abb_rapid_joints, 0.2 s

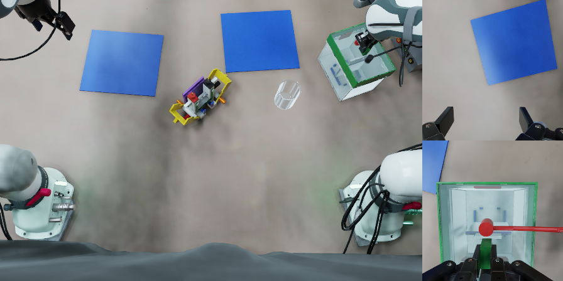R joints 5 -9 0 -146 -1 136 -17, 435 -489 178, -2 0 -100, 36 -93 -1, 15. L joints -6 -26 -8 -144 -3 118 7, 398 434 293, 0 0 -100, -32 -95 0, 88. Camera -172 1 1146, 29 0 -96, 1 -100 1
T_ROB_R: MoveAbsJ [5.4,-9.1,-0.2,-146.4,-0.8,136.2,-16.7], vmax, fine, tool0;
T_ROB_R: g_MoveTo 15.2;
T_ROB_L: MoveAbsJ [-5.7,-25.9,-8.5,-143.6,-3.4,118.5,7.5], vmax, fine, tool0;
T_ROB_L: g_MoveTo 87.6;

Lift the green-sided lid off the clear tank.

T_ROB_R: MoveAbsJ [5.5,-12.6,-0.2,-145.3,-0.5,132.8,-17.1], vmax, fine, tool0;
T_ROB_R: g_MoveTo 0.0;
T_ROB_L: g_MoveTo 88.2;
